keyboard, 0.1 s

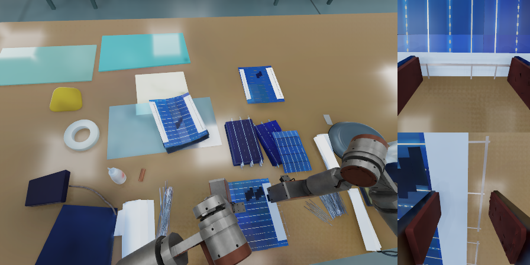R 302 658 89, -16 99 -3, 98 17 13, 40. L 136 658 45, 32 95 4, 13 0 -99, 71. Camera 676, 5 89 44, 100 -5 0

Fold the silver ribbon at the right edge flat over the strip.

R> r2 L> x1
